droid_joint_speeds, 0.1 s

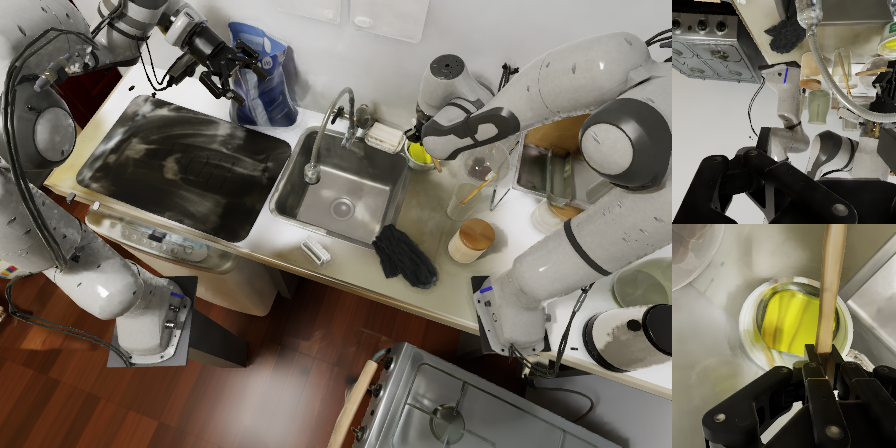R joints 23 1 3 -146 -19 153 23, 438 -273 125, 17 -8 -98, -31 94 -13, 13. L joints -39 3 28 -117 -55 87 119, 406 168 366, -48 -73 -49, 86 -51 -9, 89. Camera -245 -2 1070, 41 -1 -91, -2 -100 0

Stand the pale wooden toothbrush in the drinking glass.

[-0.03, -0.54, 0.53, -0.12, -0.39, -0.63, 1.82, 1.00, 0.00, 0.00, 0.00, 0.00, 0.00, 0.00, 0.00, 0.00]
